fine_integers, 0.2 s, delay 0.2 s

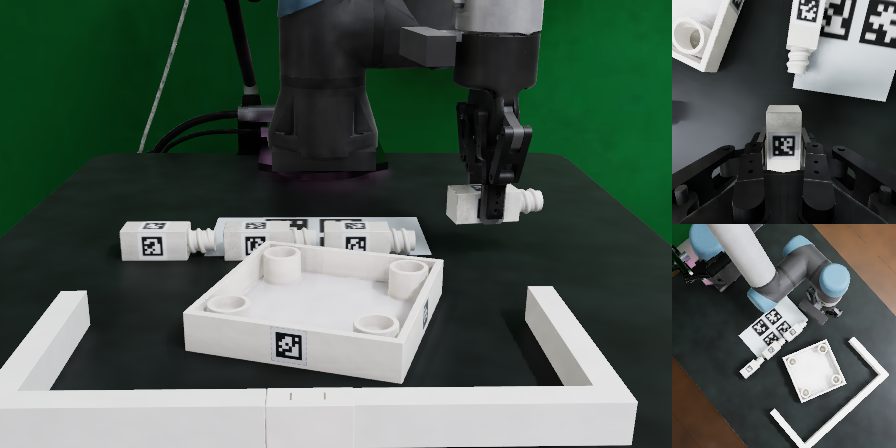R 355 144 59, 0 0 -100, -99 -12 1, 28. Camera 1064 -34 270, -95 5 -31, 5 100 1
35549,14363,5940,23503,-20784,-47,2825

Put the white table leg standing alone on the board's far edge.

34899,12217,3835,21978,-22399,-42,0
